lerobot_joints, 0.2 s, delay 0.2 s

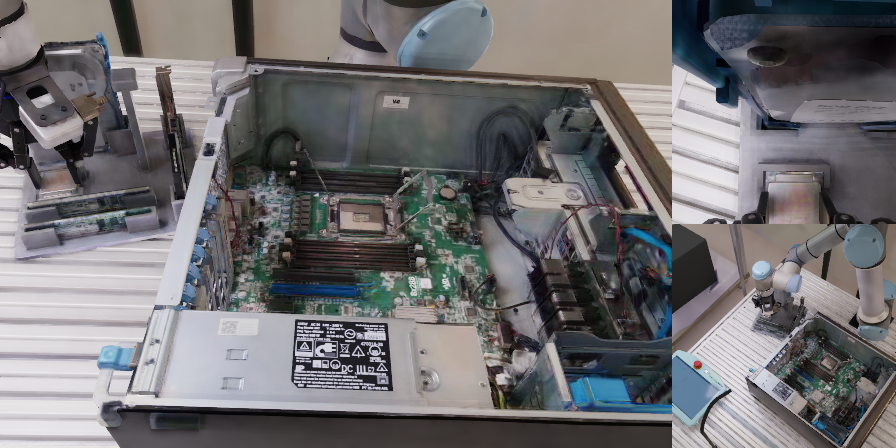R joints 18 -73 122 -140 -93 -87, 254 -418 29, -6 -2 -100, -24 97 0, 41. Camera 759 -129 472, -69 9 -72, 6 100 7
{"j1.pos": 18.5, "j2.pos": -73.5, "j3.pos": 122.2, "j4.pos": -139.5, "j5.pos": -93.2, "j6.pos": -86.9, "grip.pos": 47}

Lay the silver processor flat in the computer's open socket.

{"j1.pos": 18.5, "j2.pos": -75.0, "j3.pos": 121.7, "j4.pos": -137.5, "j5.pos": -93.2, "j6.pos": -86.9, "grip.pos": 2}
